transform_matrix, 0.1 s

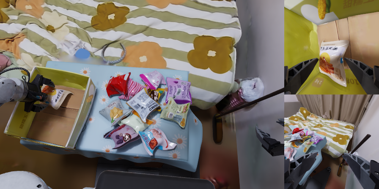R 259 -399 226, 75 34 -57, 42 -91 0, 79. L 347 439 88, 25 -17 -95, -93 24 -28, 78. Camera 91 15 881, 35 3 -94, 9 -100 0
right matrix: 0.521 0.416 0.745 0.259 0.243 -0.909 0.338 -0.399 0.818 0.005 -0.575 0.226; gripper: 0.079
left matrix: -0.276 -0.929 0.247 0.347 -0.956 0.238 -0.172 0.439 0.100 -0.284 -0.954 0.088; gripper: 0.078

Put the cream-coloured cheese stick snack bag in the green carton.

left matrix: -0.275 -0.929 0.249 0.347 -0.956 0.237 -0.171 0.439 0.100 -0.285 -0.953 0.088; gripper: 0.079
